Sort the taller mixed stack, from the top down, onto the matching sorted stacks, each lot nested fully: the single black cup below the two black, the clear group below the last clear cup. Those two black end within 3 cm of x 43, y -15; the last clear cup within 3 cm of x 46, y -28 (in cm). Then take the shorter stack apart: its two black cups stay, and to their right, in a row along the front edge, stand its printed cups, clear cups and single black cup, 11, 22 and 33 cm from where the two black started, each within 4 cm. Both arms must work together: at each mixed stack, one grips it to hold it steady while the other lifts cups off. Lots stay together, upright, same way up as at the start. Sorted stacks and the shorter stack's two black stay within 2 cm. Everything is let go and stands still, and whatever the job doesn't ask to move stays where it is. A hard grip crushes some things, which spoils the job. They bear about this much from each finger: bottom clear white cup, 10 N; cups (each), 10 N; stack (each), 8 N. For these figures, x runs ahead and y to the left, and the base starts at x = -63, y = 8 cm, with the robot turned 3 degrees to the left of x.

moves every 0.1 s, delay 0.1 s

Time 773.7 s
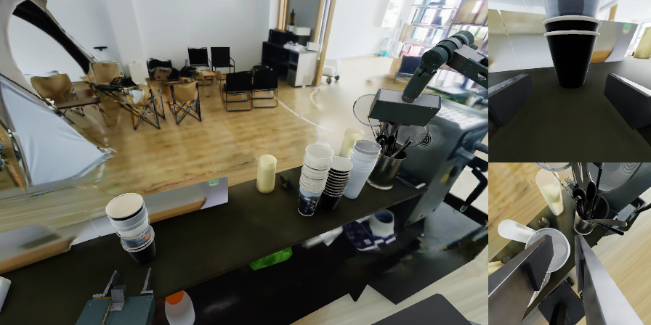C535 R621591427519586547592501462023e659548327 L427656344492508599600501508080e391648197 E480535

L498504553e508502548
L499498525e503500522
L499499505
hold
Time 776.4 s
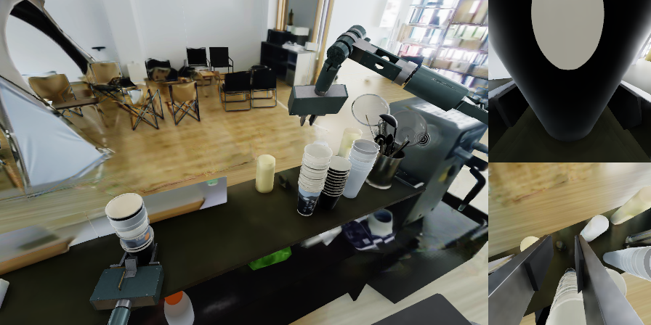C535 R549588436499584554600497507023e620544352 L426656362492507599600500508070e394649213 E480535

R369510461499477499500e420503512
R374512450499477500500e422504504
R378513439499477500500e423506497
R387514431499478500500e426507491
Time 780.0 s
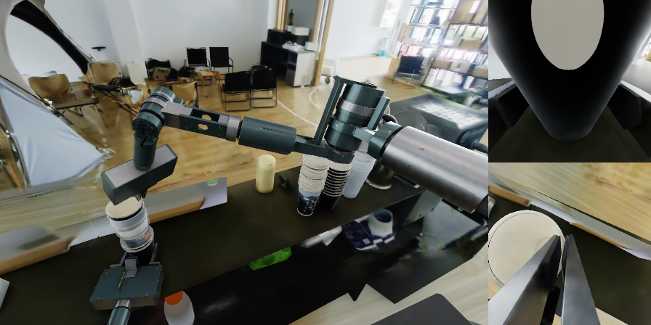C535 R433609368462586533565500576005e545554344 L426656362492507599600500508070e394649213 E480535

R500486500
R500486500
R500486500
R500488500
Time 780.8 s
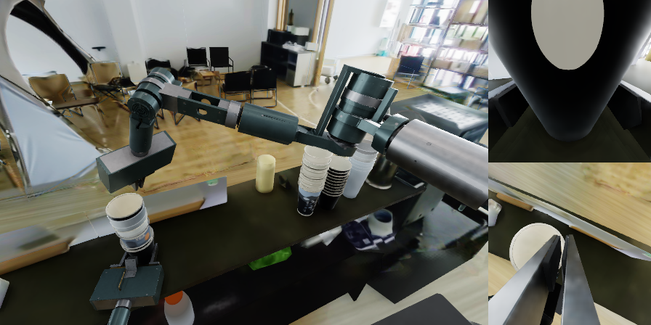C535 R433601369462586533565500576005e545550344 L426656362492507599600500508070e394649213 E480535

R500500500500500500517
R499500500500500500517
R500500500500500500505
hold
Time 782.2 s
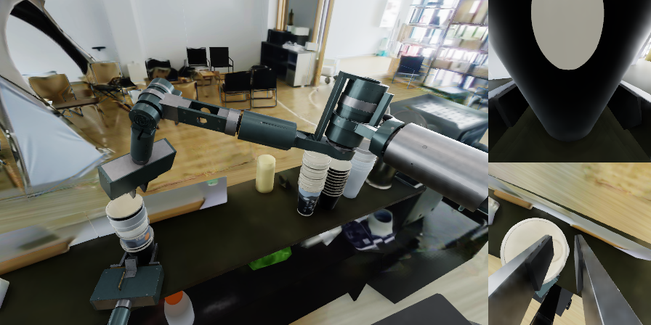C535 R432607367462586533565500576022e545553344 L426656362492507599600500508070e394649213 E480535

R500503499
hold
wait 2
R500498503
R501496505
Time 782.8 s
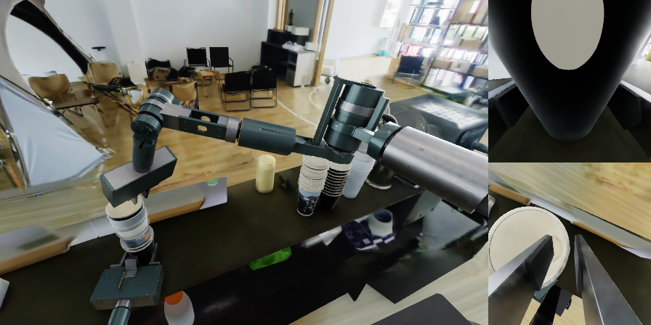C535 R432610367462587532565500576022e545554344 L426656362492507599600500508070e394649213 E480535

R501497502500500500506
R500500500500500500506
hold
hold
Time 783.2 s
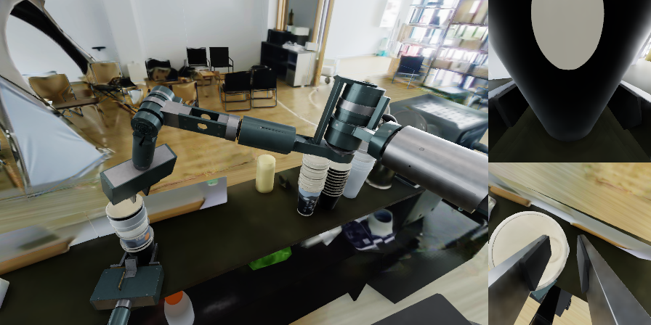C535 R432609368462586533565500576028e545554344 L426656362492507599600500508070e394649213 E480535

hold
hold
R500500500500500500478
R500499500500500500478
hold
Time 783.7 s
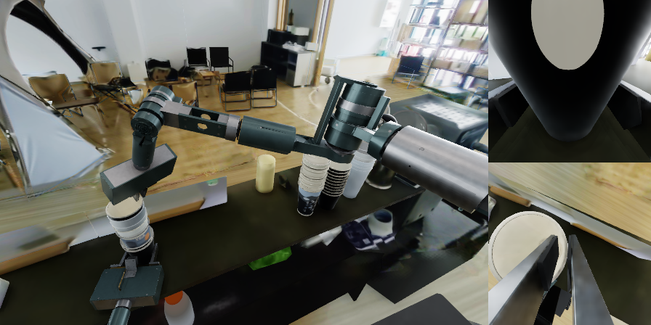C535 R432609368462586533565500576008e545554344 L426656362492507599600500508070e394649213 E480535

hold
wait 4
R500494500
R500488500
R500486500
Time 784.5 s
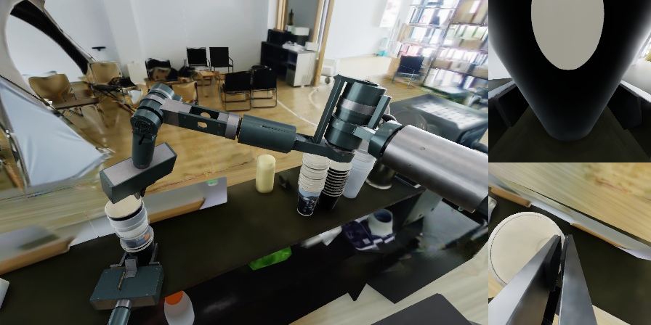C535 R432607368462586533565500576004e545553344 L426656362492507599600500508070e394649213 E480535

R500486500
R500486500
R500488500
R500494500
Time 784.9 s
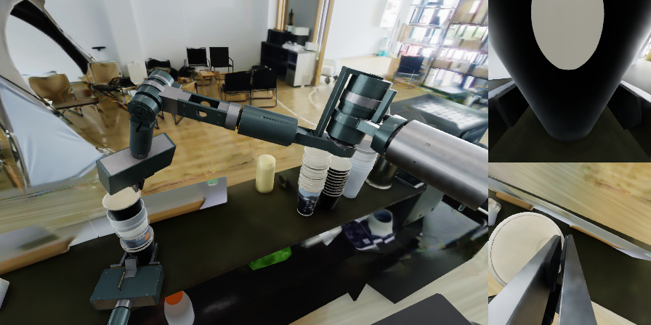C535 R433601368462586533565500576004e545550344 L426656362492507599600500508070e394649213 E480535

hold
hold
hold
R501473502e499486497
R504425500e497461489
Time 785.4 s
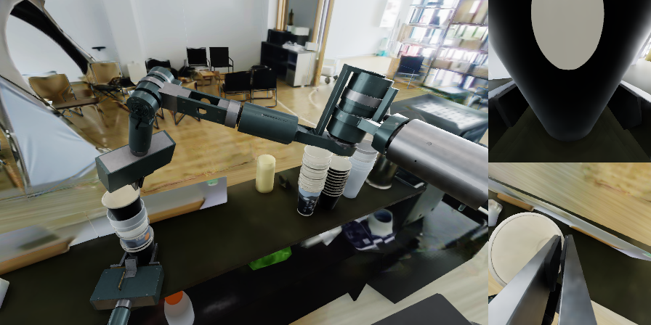C535 R433598368462587533565500576004e545548343 L426656362492507599600500508070e394649213 E480535

R504415496e497456486
R501455496e499478492
R500491499
hold
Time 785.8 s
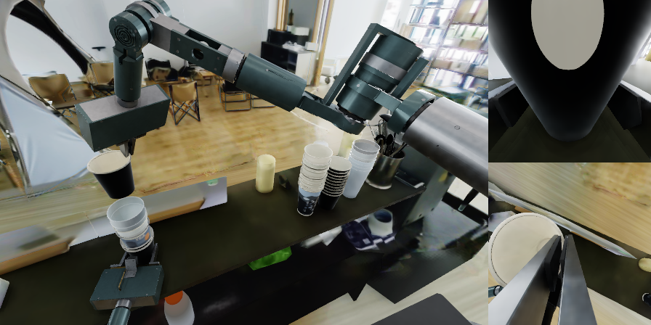C535 R434574367461586533565500576004e544536339 L426656362492507599600500508070e394649213 E480535

hold
hold
R504502505501501501500e505502504
R515510519501505501500e515506513
R530521536502509501500e527512522
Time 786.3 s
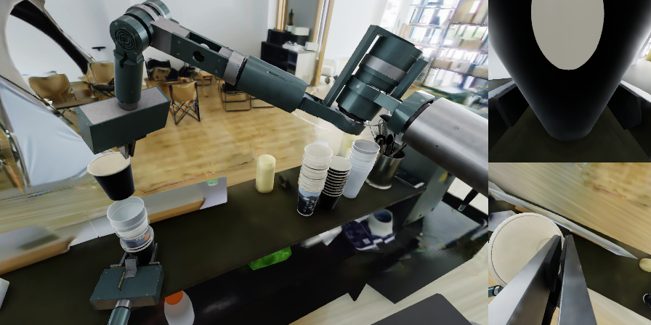C535 R435576368461586534566500575004e546538341 L426656362492507599600500508070e394649213 E480535

R547533550502513501500e542519530
R562547554502515501500e554524533
R573558550502516501500e564528530
R583566541501516500500e570530525
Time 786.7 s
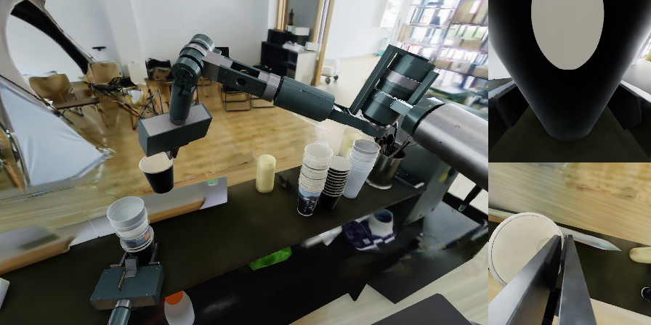C535 R457591388467584544580500561004e565546352 L426656362492507599600500508070e394649213 E480535

R589573529499516499500e572531518
R589572516498515499500e571528510
R583568501497512499500e567525503
R573557493496509499500e557520498
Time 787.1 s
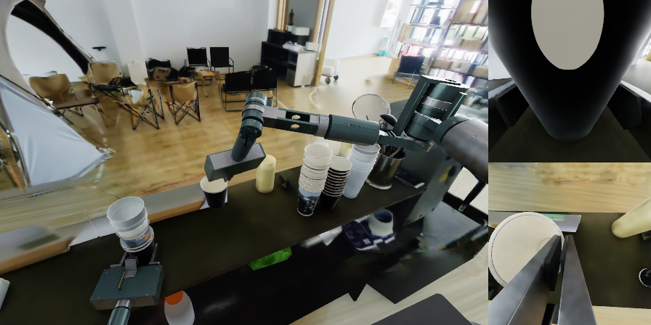C535 R493621397478584549591500541004e593558358 L426656362492507599600500508070e394649213 E480535

R555543489497507499500e544514495
R533525491498504499500e525508496
R513509497e510503498
R503502500
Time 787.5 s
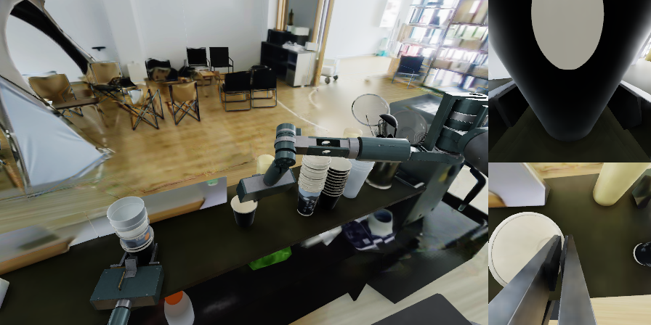C535 R513637394483587547594500534004e610563357 L426656362492507599600500508070e394649213 E480535

hold
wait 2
R500506500
R500511499
R500512499
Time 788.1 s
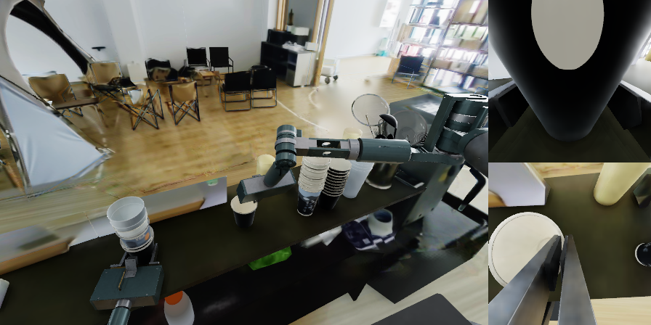C535 R512638394483586547594501534004e610564357 L426656362492507599600500508070e394649213 E480535

R500508499
R500507500
R500507500
R500505500500500500514
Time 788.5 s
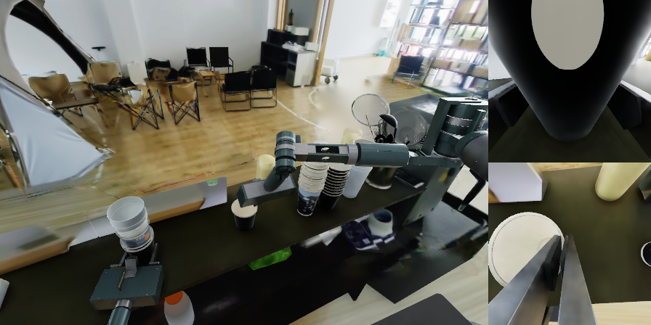C535 R513642394483586547594501534004e610566357 L426656362492507599600500508070e394649213 E480535

R500501500500500500514
hold
hold
hold
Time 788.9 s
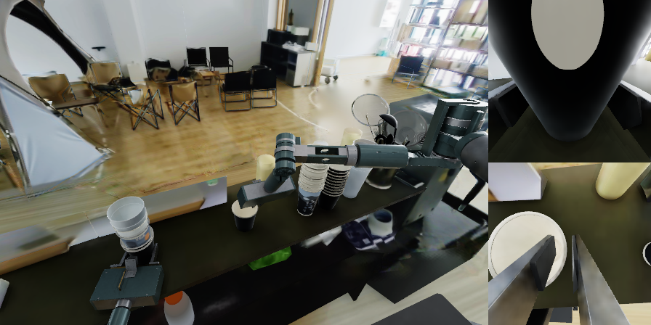C535 R513643394483586547594501533018e610566357 L426656362492507599600500508070e394649213 E480535

hold
R500494500500500500506
R500488500500500500506
R500486500
R500486500
R500486500
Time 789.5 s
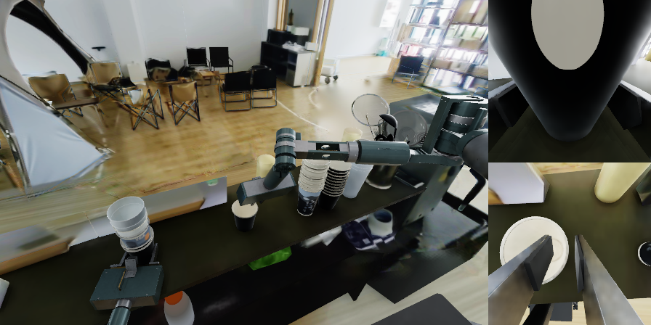C535 R512639394483586547594500534023e610564357 L426656362492507599600500508070e394649213 E480535

R500485500
R500492500
R499498501
hold
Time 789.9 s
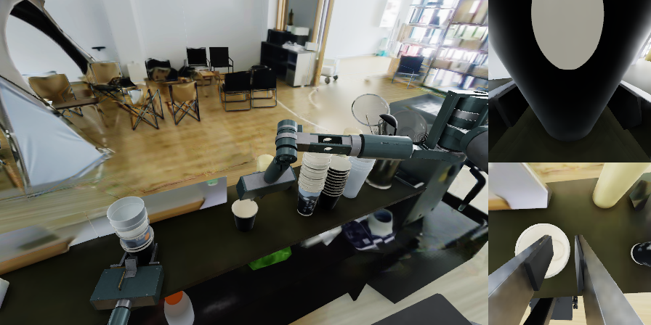C535 R512634394482586548594501534023e610562357 L426656362492507599600500508070e394649213 E480535

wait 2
R494497501e495499501
R474489503501496500500e480498503
R450480503502491500500e462496504
R429470498502488501500e445494503
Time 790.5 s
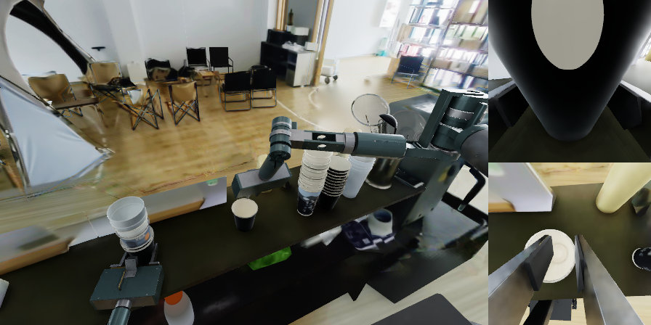C535 R506631395481586548593499537023e603562358 L426656362492507599600500508070e394649213 E480535

R413463490501486501500e432491499
R406462480501485500500e425489492
R404462467500483500500e423488485
R408465456499483500500e426488478
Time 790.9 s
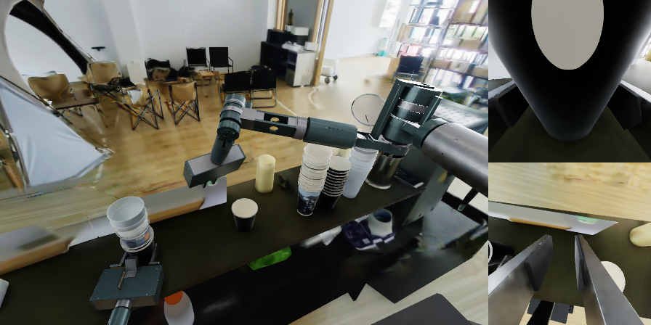C535 R469616390471585544583499556023e576558356 L426656362492507599600500508070e394649213 E480535

R422470452499484500500e436489474
R436477453498486500500e447491473
R452483459499489500500e460493476
R473491475499494500500e477496485
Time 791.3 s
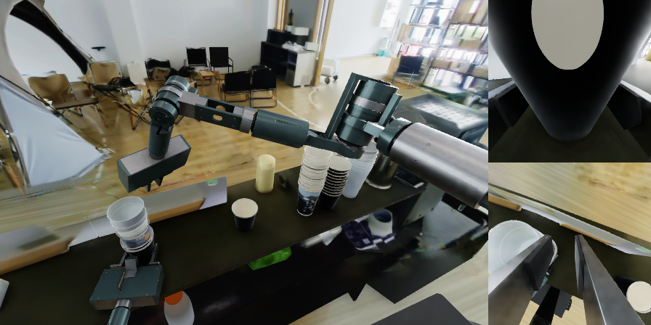C535 R438604372462586535568500573023e551554347 L426656362492507599600500508070e394649213 E480535

R490497489e491498494
R498500498
hold
hold
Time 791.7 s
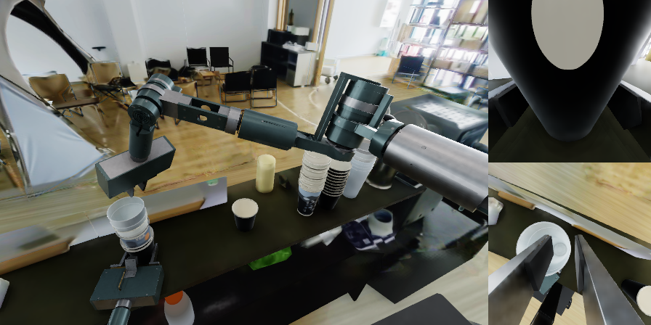C535 R432603366461586532565501576023e545554344 L426656362492507599600500508070e394649213 E480535

hold
R500510502e500505501
R500530505e501515502
R501534505e502517502
R502518502e501509501
R501504500
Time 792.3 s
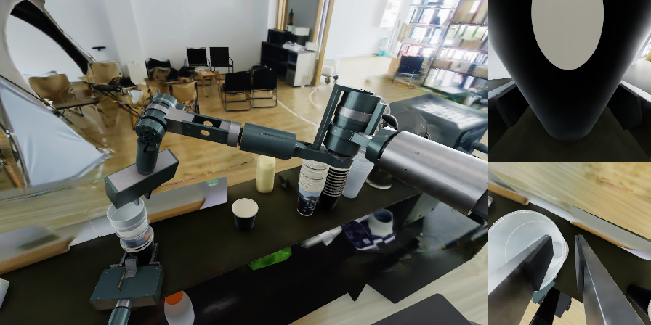C535 R433613368461586532565501576023e546558345 L426656362492507599600500508070e394649213 E480535

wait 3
R499499499
R499498497
R499498498500500500483
R500499500501500500483
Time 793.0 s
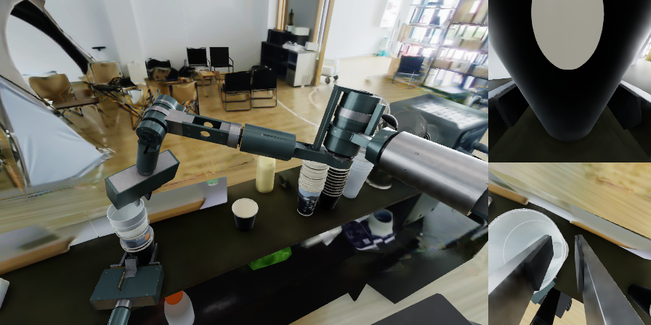C535 R433613368461586532565501576017e546558345 L426656362492507599600500508070e394649213 E480535

hold
hold
hold
hold
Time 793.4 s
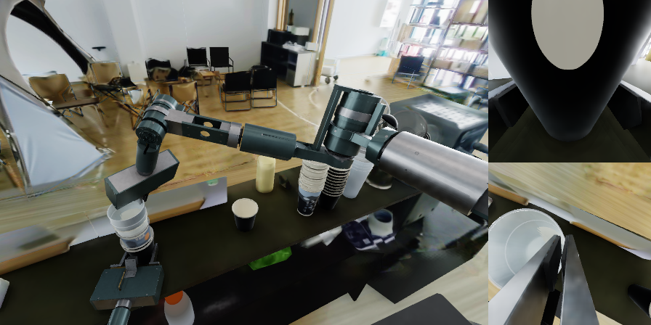C535 R433613368461586533565501576005e546558345 L426656362492507599600500508070e394649213 E480535

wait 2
R500494500
R500488500
R499486500
R499485499
R500486500
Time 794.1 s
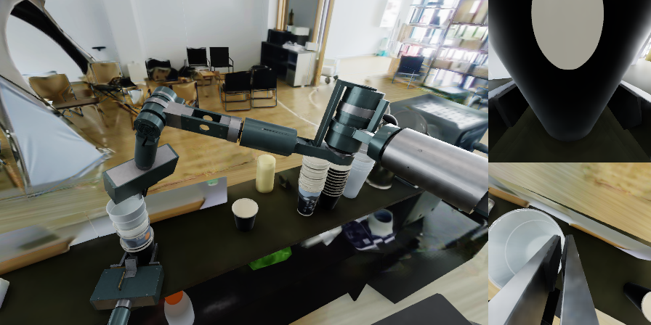C535 R433608369461586533565500576005e546555345 L426656362492507599600500508070e394649213 E480535

R500488500
R500494500
hold
hold
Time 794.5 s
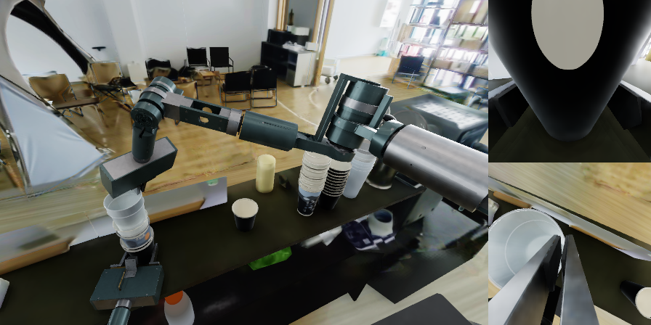C535 R433604369461586534565500576005e546552344 L426656362492507599600500508070e394649213 E480535

hold
R501474503e497486496
R504418505500501500500e494456488
R508380497e493437479
R508400490501499501500e495447479
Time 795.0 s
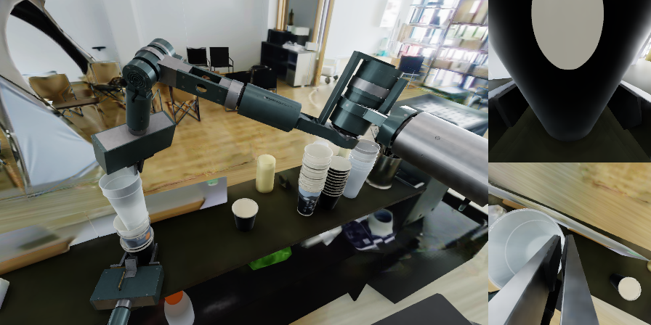C535 R435575369463586533566500575005e545542341 L426656362492507599600500508070e394649213 E480535

R502458493e498478490
R500492499
hold
hold
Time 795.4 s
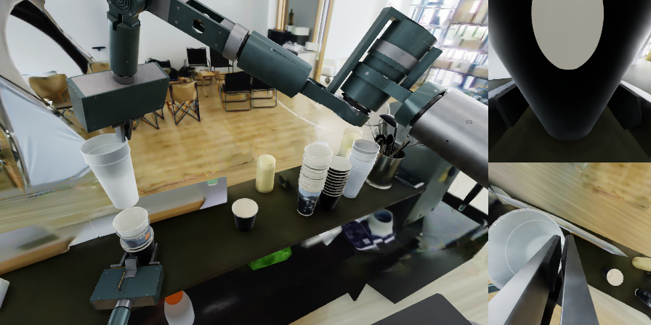C535 R436564366461586533565500576005e544532338 L426656362492507599600500508070e394649213 E480535

hold
R503502504500501500500e502501502
R511509515501503501500e511506511
R521520527502506501500e523513521
R534533536502508501500e534520528
R544545539501509501500e545526533
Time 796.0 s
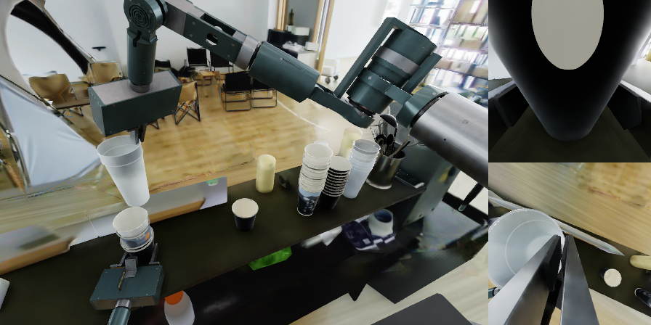C535 R442570374462585537569499572005e551536343 L426656362492507599600500508070e394649213 E480535

R553557537501510500500e553531532
R559565529500509500500e557534528
R562568519499508499500e559533522
R559566507498507498500e554530515
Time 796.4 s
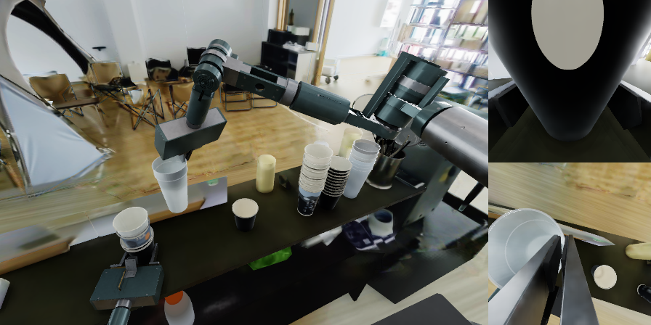C535 R464594387467584543578499562005e572549355 L426656362492507599600500508070e394649213 E480535

R553559498497505499500e549526509
R542546494497503499500e538519505
R527528495e523511502
R511511499e508504500
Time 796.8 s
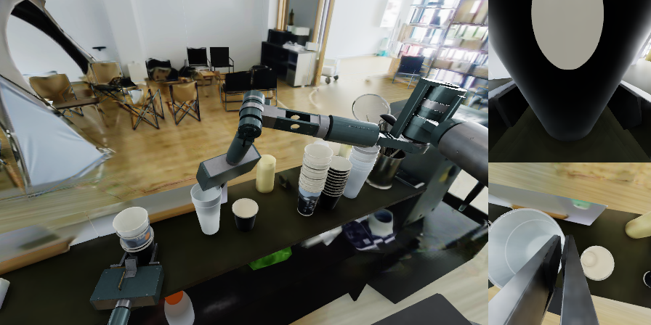C535 R485617386471586542582500557005e590558359 L426656362492507599600500508070e394649213 E480535

R502502500
hold
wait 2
R500506500
R500511500
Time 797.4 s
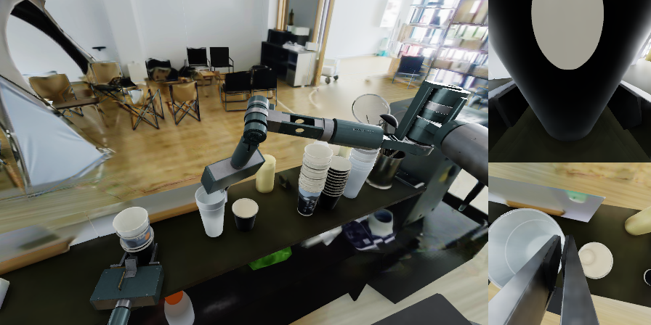C535 R486618386471586542582500557005e592560359 L426656362492507599600500508070e394649213 E480535

R501512499
R500507499
R500506500
R500507500
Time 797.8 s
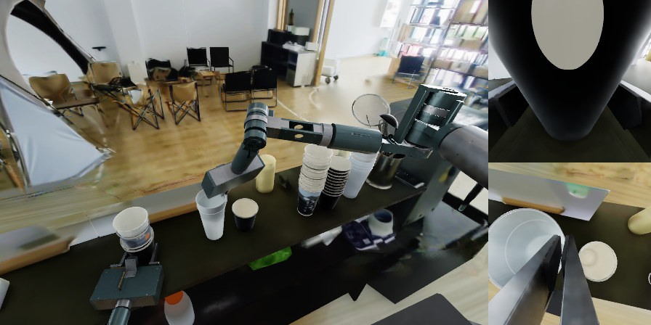C535 R486622386471586542582500557005e593561359 L426656362492507599600500508070e394649213 E480535

R500505500499501500513
R500501500499501500513
hold
hold
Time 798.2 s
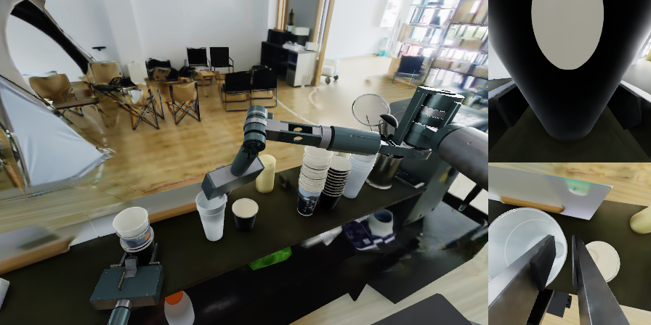C535 R486624386471586542583500556018e592562359 L426656362492507599600500508070e394649213 E480535

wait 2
R500494500500500500506
R500488500500500500506
R500486500
R500485500
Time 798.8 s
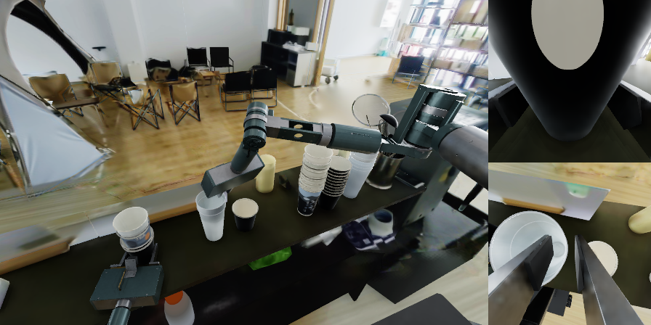C535 R486621386471586541583501556023e592561359 L426656362492507599600500508070e394649213 E480535

R500486500
R500486500
R500492501
R500497501
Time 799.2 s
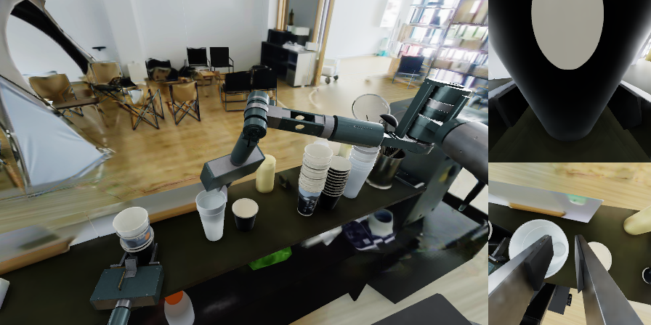C535 R486616386471586541583501556023e592558359 L426656362492507599600500508070e394649213 E480535

hold
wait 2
R492500499501499500500e493500500
R471499497501496500500e475501498
R445498492500492500500e454503495
